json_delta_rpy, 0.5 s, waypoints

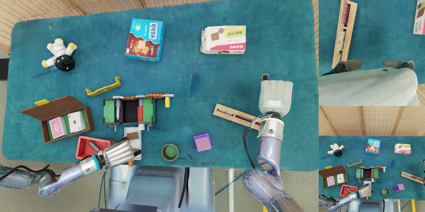R 453 -459 158, 15 6 -99, 99 -9 14, 42, tips -6 95 118, -20 138 141, -25 92 89, -46 87 89, -60 89 72. L 242 37 50, -25 -9 -96, 25 -97 3, 32, tips 25 94 113, 48 131 134, 43 85 81, 56 87 66, 71 88 55. Camera 342 -253 906, 10 19 -98, 1 -98 -19

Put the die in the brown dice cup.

{"right": {"position": {"x": -0.1, "y": -0.2, "z": 0.1}, "rotation": {"roll": 0.0, "pitch": 0.1, "yaw": -0.1}, "grip": 0.45, "thumb": {"thumb_x": 0.2, "thumb_y": 0.3, "thumb_z": -0.7}, "index": {"index_x": 0.0, "index_y": -0.4, "index_z": 0.0}, "middle": {"middle_x": 0.0, "middle_y": 0.0, "middle_z": -0.1}}, "left": {"position": {"x": -1.0, "y": -1.1, "z": -19.7}, "rotation": {"roll": 0.0, "pitch": 0.1, "yaw": -0.1}, "grip": 0.37}}
